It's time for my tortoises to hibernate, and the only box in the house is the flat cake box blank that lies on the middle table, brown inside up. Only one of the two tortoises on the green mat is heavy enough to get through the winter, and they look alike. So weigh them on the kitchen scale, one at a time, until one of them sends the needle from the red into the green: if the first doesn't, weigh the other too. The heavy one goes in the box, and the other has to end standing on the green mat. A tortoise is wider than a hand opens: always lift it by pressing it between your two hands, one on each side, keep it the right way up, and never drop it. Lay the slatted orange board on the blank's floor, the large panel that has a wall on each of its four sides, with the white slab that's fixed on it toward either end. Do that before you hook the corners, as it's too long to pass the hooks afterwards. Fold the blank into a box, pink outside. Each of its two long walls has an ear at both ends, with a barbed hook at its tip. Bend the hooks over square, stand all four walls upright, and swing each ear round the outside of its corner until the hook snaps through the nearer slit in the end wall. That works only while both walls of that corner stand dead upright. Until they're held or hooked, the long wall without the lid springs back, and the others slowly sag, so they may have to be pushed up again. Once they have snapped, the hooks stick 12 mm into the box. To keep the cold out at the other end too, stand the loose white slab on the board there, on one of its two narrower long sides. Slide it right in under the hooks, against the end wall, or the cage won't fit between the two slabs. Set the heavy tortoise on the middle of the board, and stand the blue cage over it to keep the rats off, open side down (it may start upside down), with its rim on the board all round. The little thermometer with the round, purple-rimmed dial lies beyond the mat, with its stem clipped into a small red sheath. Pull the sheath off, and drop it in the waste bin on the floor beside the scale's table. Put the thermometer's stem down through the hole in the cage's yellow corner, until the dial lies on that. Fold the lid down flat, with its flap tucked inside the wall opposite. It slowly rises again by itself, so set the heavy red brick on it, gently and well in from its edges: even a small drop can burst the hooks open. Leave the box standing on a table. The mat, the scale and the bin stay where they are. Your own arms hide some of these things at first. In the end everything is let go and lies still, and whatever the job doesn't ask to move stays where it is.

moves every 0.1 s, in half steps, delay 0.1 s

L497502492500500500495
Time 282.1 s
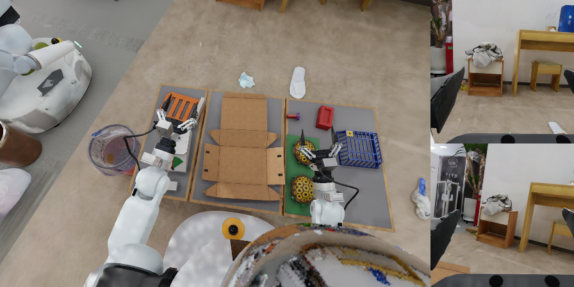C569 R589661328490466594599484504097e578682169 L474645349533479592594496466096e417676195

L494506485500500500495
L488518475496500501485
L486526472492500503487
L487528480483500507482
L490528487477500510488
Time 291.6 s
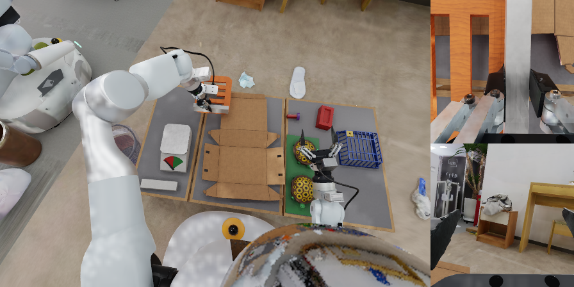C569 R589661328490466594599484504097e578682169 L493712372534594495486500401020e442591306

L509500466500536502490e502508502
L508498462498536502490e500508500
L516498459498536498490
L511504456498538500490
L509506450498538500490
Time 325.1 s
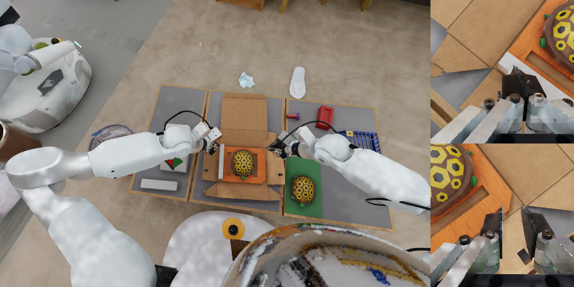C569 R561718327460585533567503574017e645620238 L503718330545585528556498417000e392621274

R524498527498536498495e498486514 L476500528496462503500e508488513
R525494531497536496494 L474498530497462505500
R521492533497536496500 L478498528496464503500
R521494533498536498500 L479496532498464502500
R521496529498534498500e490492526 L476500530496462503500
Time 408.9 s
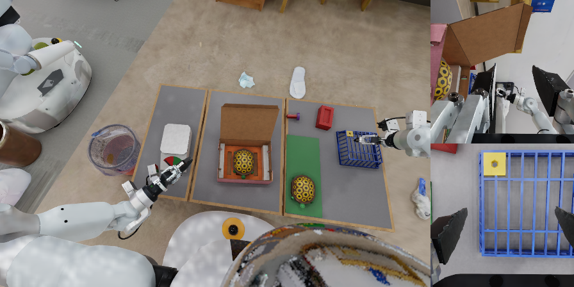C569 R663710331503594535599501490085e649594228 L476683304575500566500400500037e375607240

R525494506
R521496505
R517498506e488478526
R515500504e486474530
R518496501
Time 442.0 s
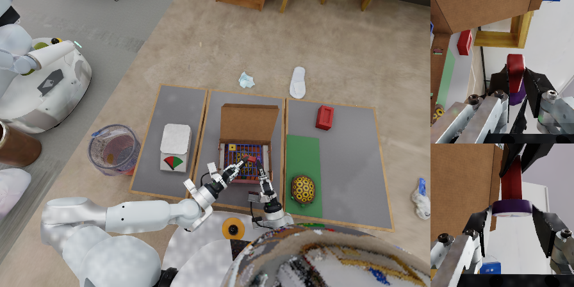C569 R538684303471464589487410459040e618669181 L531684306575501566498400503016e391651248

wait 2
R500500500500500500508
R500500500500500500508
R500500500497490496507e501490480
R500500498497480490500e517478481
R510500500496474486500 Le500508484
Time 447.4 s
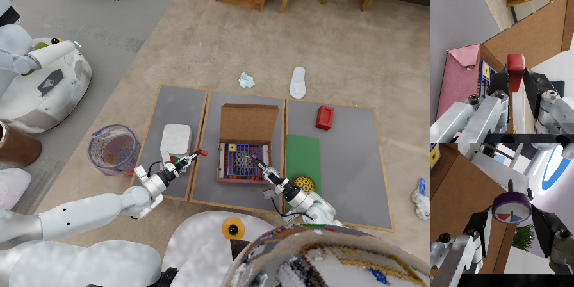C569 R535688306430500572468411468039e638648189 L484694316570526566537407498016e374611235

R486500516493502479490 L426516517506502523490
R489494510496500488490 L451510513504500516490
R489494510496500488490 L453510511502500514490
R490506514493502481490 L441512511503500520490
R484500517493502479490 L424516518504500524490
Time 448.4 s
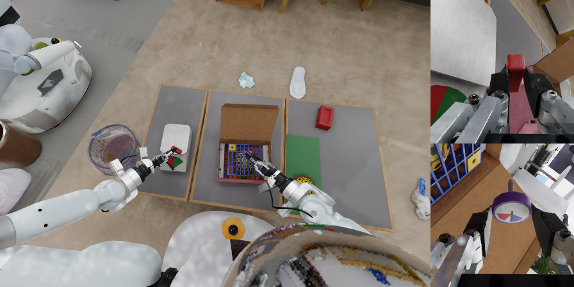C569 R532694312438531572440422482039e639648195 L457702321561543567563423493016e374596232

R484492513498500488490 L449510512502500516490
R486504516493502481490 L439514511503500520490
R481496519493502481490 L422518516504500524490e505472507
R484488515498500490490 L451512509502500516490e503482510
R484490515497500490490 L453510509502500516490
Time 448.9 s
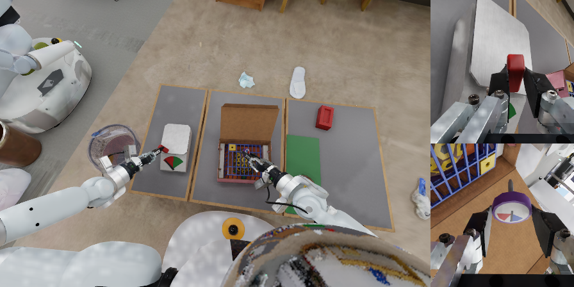C569 R529696315446546570428432489039e636654201 L441706324552552568576435491016e375590232

R486504516493502481490 L441514509503502520490
R479496519493502481490 L423516514504500524490
R480490515498500490490 L447512510502500516490
R482492515498500490490 L451510509502500516490
R488504514493502481490 L437514512503500520490
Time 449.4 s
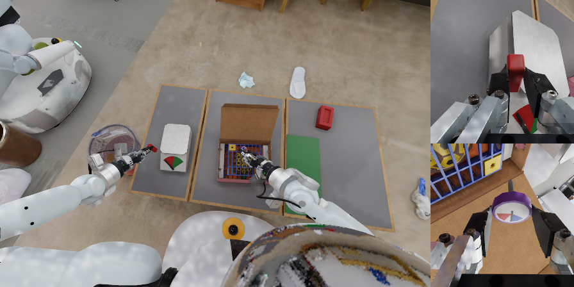C569 R527698318455558568418443494039e631662210 L428709326545558569584448489016e376588233

R479500519493502481490e450546558 L423516516504500524490
R480492517497500490490e464532540 L449510510502500516490
R482496515497500490490 L451510509502500516490
R489504518493502483490 L439514511503500520490
R479502519491502481490 L423516514506500523490
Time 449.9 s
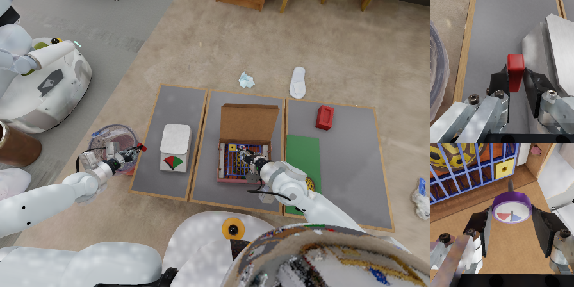C569 R526701320466569564410456499039e623669220 L414713329535563570592462488016e376587233

R480494517496502488490 L451510509504500514490
R480494517496500488490 L451512508502500514490
R486504516493502481490 L439516509501502520490
R479502521493502481490 L425516513504500524490
R480498513496500488490 L453510509502500514490
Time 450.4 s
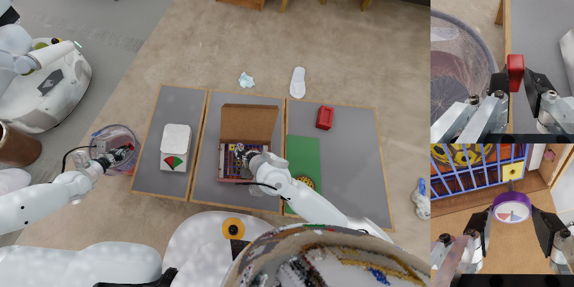C569 R524703323479577560405470504039e613673232 L400716331526565571596477486016e376588233

R482500515496500488490e478486558 L457510509502500512490
R486504514494502485490e478480568 L453512509502500516490
R487500520496500484490 L449512508502500516490
R486498516496500486490 L461508508502500512490
R494498513498500490490e526412593 L471504506502500510490
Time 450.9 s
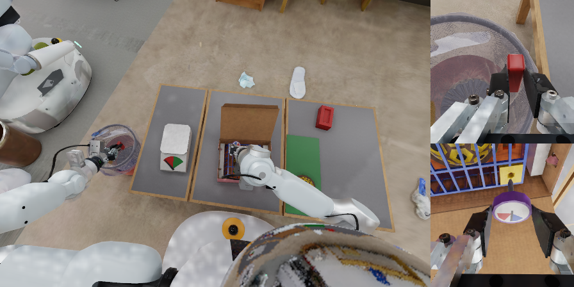C569 R520705325490583554402483507039e606669248 L387720333517567572599491486016e375590234

R506490523502500486490 L479504505501500508490
R500498516498500488490 L480506503501500506490
R497494519500500488490 L480504503501500506490
R496496515499500492490e493432558 L482504503
R496494515501500492490 L484502504503500504490
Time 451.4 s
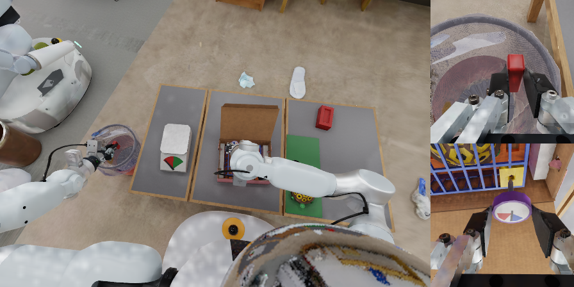C569 R519706326497586552401492509039e608652266 L382721334513568573599497485016e375591234

R498494514501500492490 L486504502501500506490
R491500507497500492490e479444546 L490502502
R494500511497500490490e477436550 L494502501
R496492515503500491490 L496500501500500500508
R498492510
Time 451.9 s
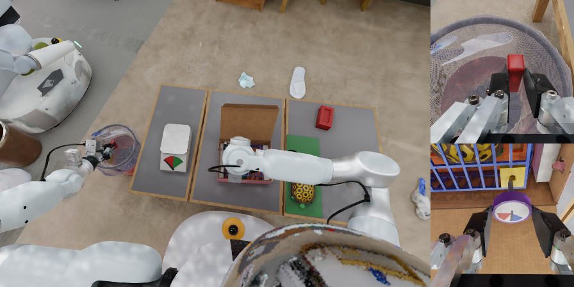C569 R519707328504587549400500509039e605639277 L379721335511567573599500486016e375592234

R496496503
R496496503
R496496503
R498496502 L500500500500500500514
L500500500500500500514
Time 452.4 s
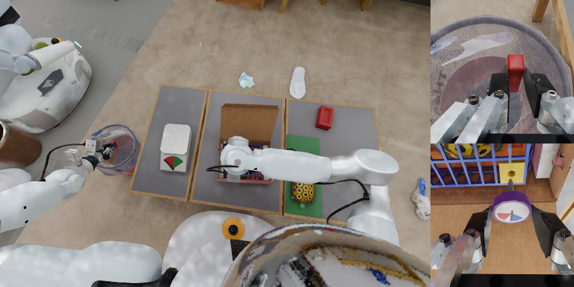C569 R518707329505587550400500509039e604638278 L379721335511567573599500486017e375592234

L500500500500500500512
L500500500500500500505
hold
hold
hold
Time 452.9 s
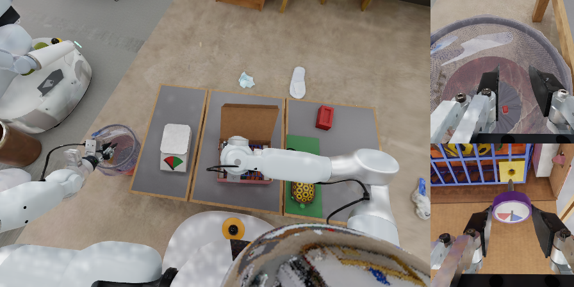C569 R518706329505586550400500509039e604638278 L379721335511567573599500486029e375592234

hold
L500500500500500500511
L500500500500500500511
L500500500500500500509
hold
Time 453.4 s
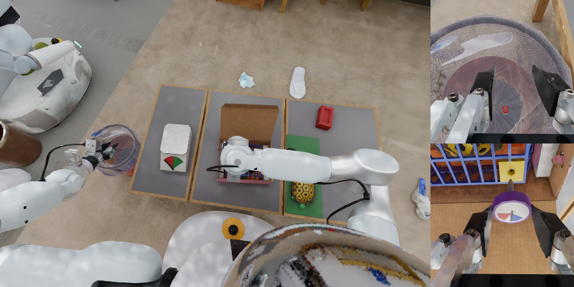C569 R518706329505586550400500509039e604638278 L379721335511567573599500486037e375592234

hold
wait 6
R498504502 L510496502500504500500
R498508502 L521490503502508500500
R498516502e500466514 L544478510502516500500
R498520502e499456520 L561470513502522500500
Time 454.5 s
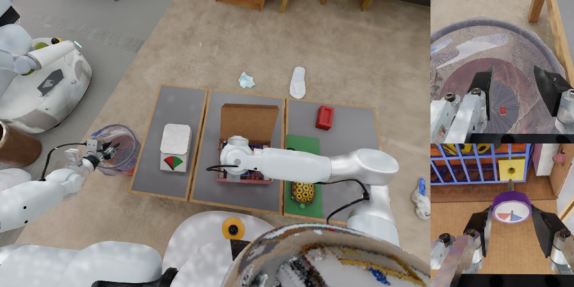C569 R518707330505586550400500509039e604638278 L381721335513567573599500483040e375592234

R503508508 L547476513502514498500
R501508506 L547476513502514498500
R498514500e496468513 L559472513502520500500
R500518500e496460515 L568462520504524499500
R503510504 L567464518504522497500
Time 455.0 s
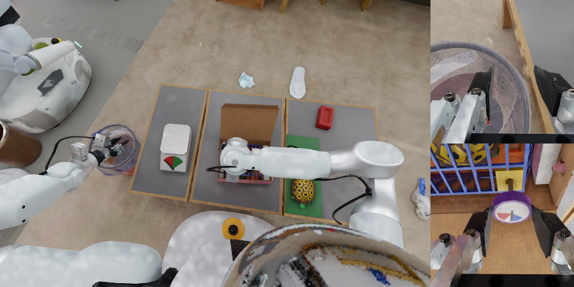C569 R518711329504587550400500509039e603630282 L395714338526567570594499465040e376589234

R502506502 L567464518504522497500
R502506502e498472510 L567464518502524498500
R503504504e496462513 L567462518502522498500
R503500506 L568462520504522497500
L571464517504524497500
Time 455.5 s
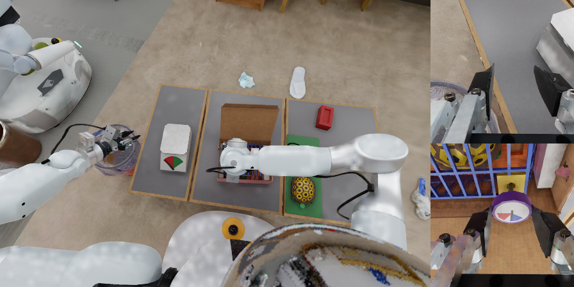C569 R518712329505587550400500509039e601624284 L412706341541566563585498447040e375589233

Re495474509 L569464518504522497500
Re493466509 L569462518504522497500
R501496504 L571464517504524497500
L570462520504524497500
L568462520504522497500
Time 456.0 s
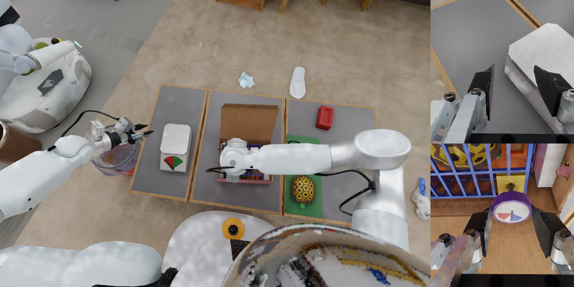C569 R518712330505586550400500509039e600620286 L429699344555564554572498430040e375595233

Re493468509 L566460522506522497500
Re493464509 L566462520504522497500
R501498504 L566462520504522497500
L566458522506522497500
L566460522506520497500
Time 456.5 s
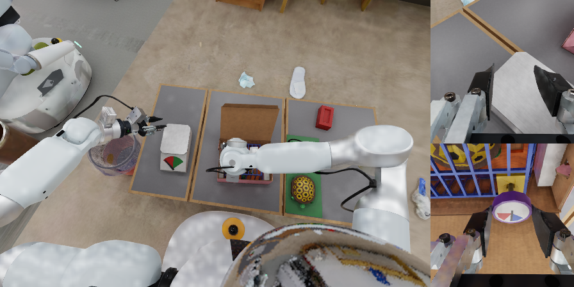C569 R518712330505586550400500509039e599617287 L446691347565563542556497417040e374608235

Re495474505 L566460522504520497500
Re495472507 L568460520504522497500
R500496502 L568458522506522497500
L566458522506522497500e530572548
L566460520504522497500e534566553
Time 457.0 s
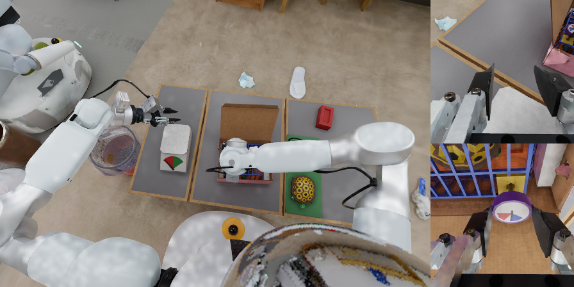C569 R518712330505586550400500509039e598614287 L461684350573561531540498408040e378625242

L566460520503522495500
Re496480503 L566460520504522497500
Re496480503 L566466518504522497500
L568462520504522497500
L566466518502522498500
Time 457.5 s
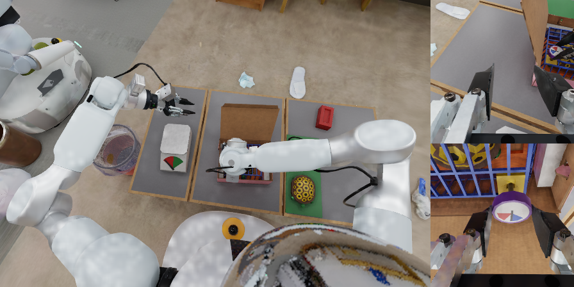C569 R518712330505586550400500509039e597612288 L480675353579559514518499402040e388638258

L559466517502520498500
L537478515502512500500e520488541
L530482512504510499500e515480534
L530486510502510500500
Re498486502 L531484507502510500500
